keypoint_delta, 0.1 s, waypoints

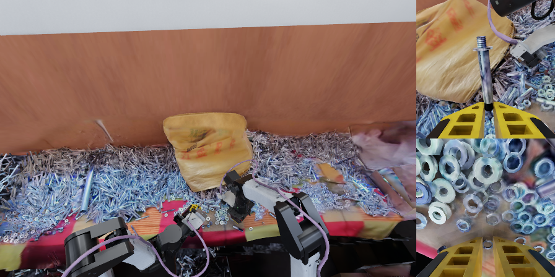R 139 862 348, 1 100 -8, 69 5 72, 10. L -38 766 346, 49 15 86, 75 43 -50, 7. Camera 1189, 1 73 69, 100 -1 0

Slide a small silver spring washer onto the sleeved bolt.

R499494503510500506497498492 L500501500495495504506501497
